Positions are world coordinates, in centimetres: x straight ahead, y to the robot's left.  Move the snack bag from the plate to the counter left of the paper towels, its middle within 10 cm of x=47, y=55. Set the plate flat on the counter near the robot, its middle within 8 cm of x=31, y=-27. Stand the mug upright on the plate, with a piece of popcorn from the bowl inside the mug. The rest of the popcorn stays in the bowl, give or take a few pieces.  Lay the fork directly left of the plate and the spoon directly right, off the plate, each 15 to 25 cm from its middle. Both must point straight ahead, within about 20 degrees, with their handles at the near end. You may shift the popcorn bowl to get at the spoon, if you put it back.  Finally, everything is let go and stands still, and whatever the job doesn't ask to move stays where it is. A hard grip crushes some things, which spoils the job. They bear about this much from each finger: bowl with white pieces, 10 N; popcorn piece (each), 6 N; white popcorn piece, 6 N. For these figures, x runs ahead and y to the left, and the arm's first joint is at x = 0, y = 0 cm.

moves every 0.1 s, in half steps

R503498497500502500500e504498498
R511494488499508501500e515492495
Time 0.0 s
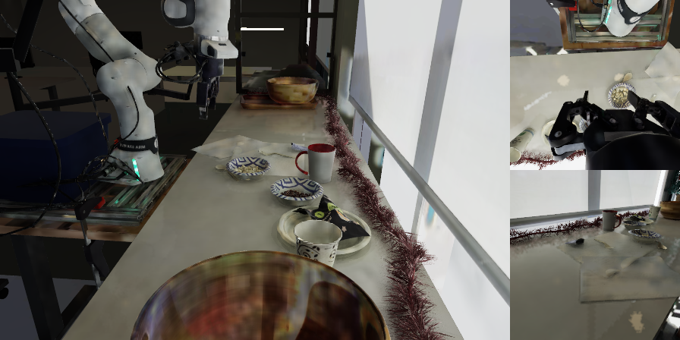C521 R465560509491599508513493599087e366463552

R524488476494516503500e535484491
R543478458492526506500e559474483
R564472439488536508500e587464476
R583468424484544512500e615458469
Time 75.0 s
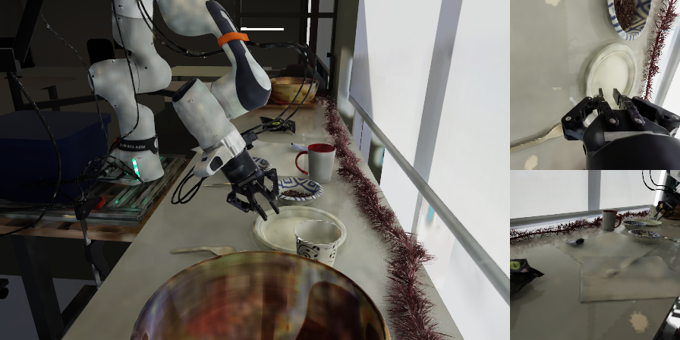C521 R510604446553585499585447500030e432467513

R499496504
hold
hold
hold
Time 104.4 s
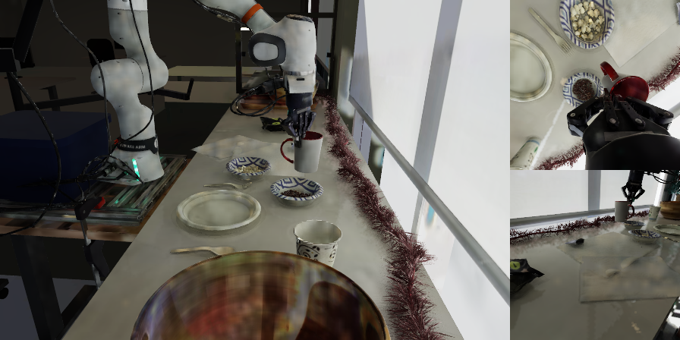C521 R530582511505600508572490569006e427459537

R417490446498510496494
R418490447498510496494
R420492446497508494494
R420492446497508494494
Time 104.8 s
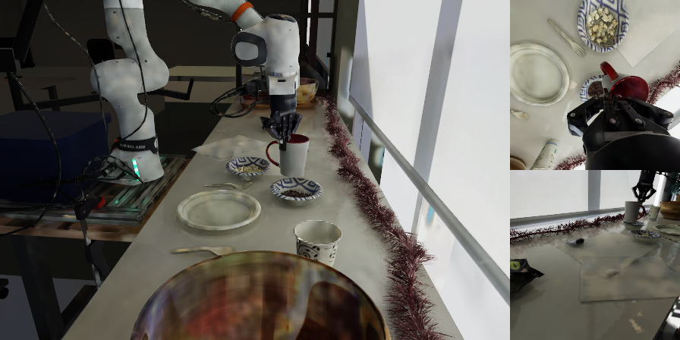C521 R519582503505600508576491564006e420456539

R421494444498508493494
R421494444498510493494
R422494443498510493494
R422494443497510494494
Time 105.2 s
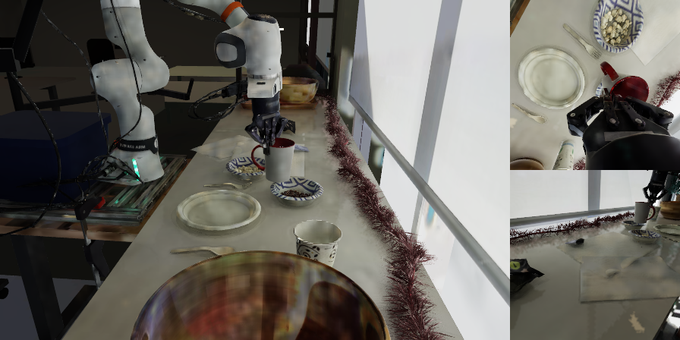C521 R507582495506600508580491559006e415455541

R424494444497508494494
R425492445497508494494
R425494445497508494494
R425494445497510494494
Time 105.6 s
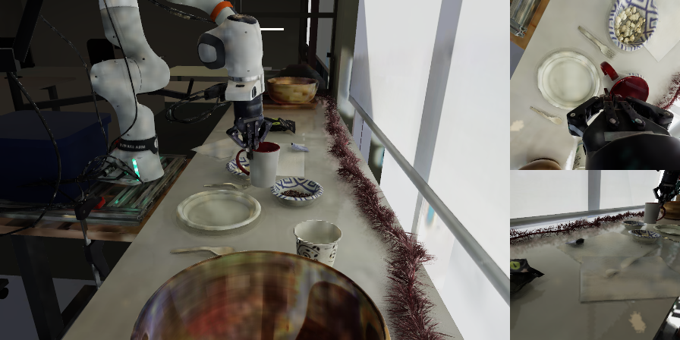C521 R496583487506600507584491554006e410455543

R425496445495510493494
R424496444495508493494
R424496444495508493494
R425496442497508494494
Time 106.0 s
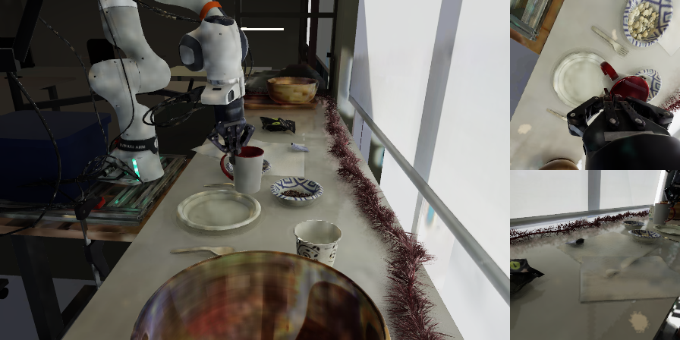C521 R484583479507600507587490548006e407454544

R425498442497508494494
R427498441496508496494
R428508442496508496494
R434512448494508497494
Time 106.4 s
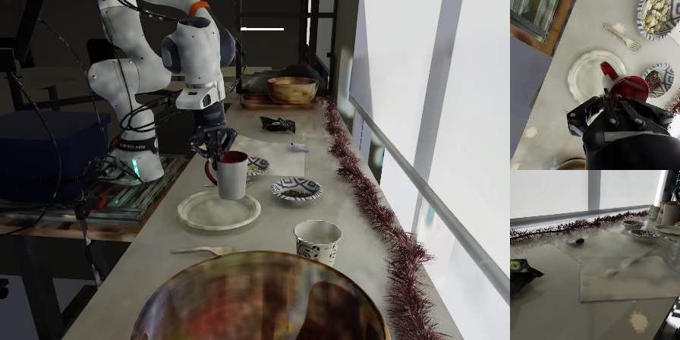C521 R474584471508599507590489542006e405454544

R452512461494504497494
R469522472494500497494
R484528480494496497494
R491534483496496499494
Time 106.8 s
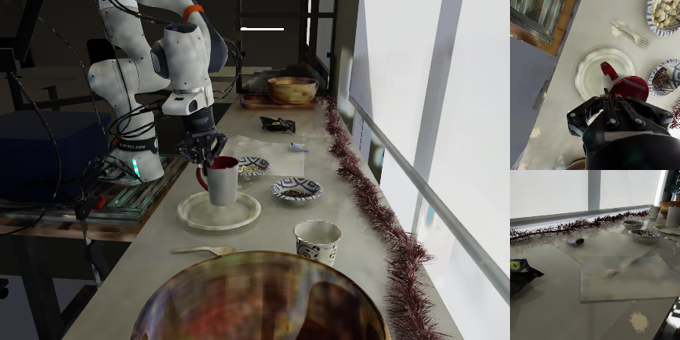C521 R469587468509599506591489540006e404454543

R492532485496496499494
R495528485
R498524485496496499494
R499522486496496499494
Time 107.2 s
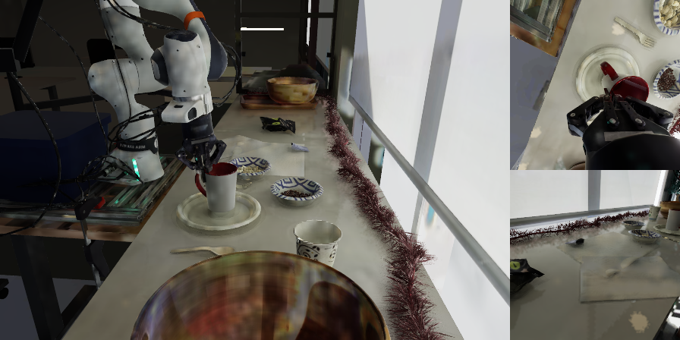C521 R468591468509599506591490540006e406454540

R501522487497496497494
R501522487497496497494
R502520489497496497494
R502516489
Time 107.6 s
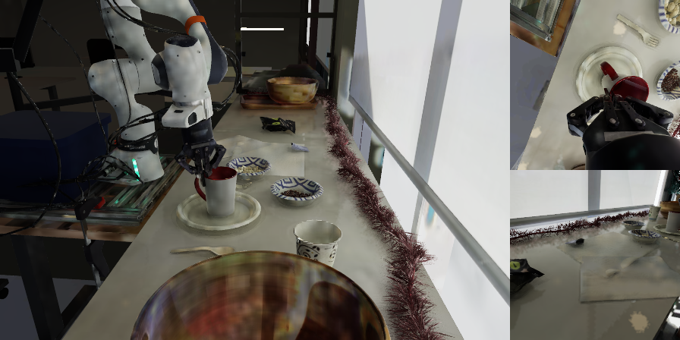C521 R468594468508600506591490540006e408455539

R504510490
R504506490497496497494
R504502490496496496494
R504502490496496496494
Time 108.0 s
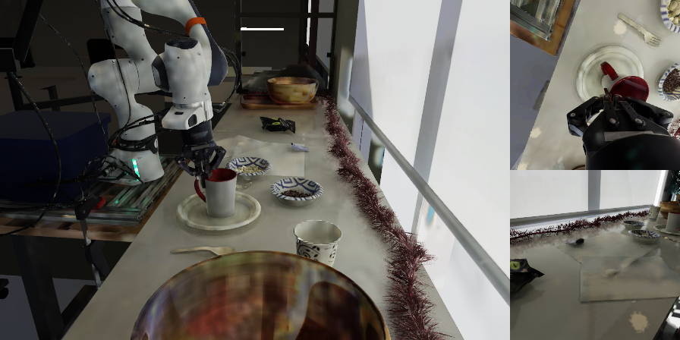C521 R468595468508600506591490540006e408455538

R504502490497496497494
R504502493
R504502493
R504502493
R504502493
R504502493
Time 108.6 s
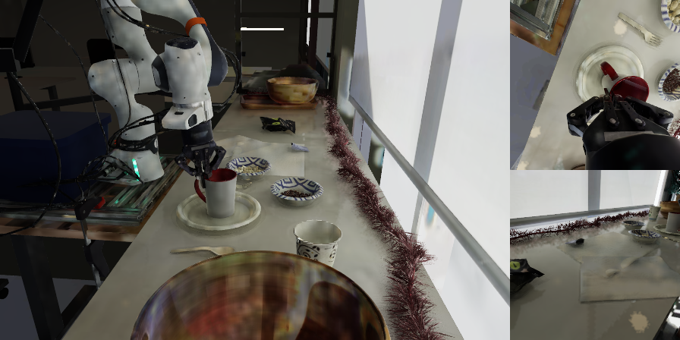C521 R468595467508600505591490541006e408455538

R504502493
R503502494
R501500496
hold
